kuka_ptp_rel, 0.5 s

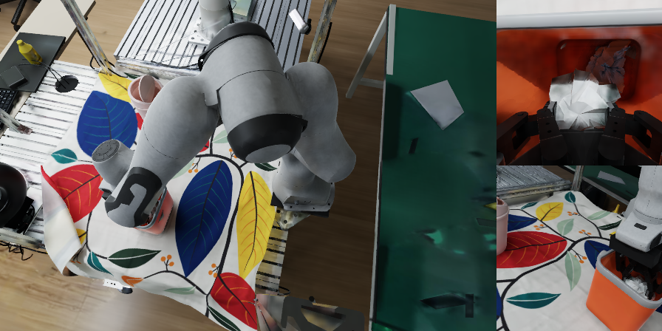R joints 54 18 -29 -137 37 147 -50, 435 215 92, -9 16 -98, -2 -99 -16, 49. Camera 69 386 998, 10 -41 -91, -97 -23 0

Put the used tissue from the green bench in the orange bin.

PTP_REL {A1 -1.18, A2 2.27, A3 1.97, A4 0.52, A5 2.75, A6 1.36, A7 -1.94}
GRIP(9.4)
